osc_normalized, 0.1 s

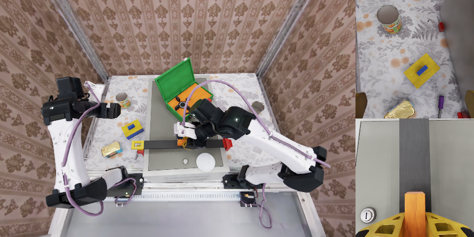R 114 -8 270, -3 60 -80, 100 6 0, 16. L 258 330 304, 57 -8 -82, -13 -99 1, 92. Camera -108 3 845, 50 3 -87, 0 -100 -3

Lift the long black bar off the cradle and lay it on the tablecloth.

[0.003, 0.043, 0.002, 0.000, 0.000, 0.000, 1.00, 0.000, 0.000, 0.000, 0.000, 0.000, 0.000, -0.99]
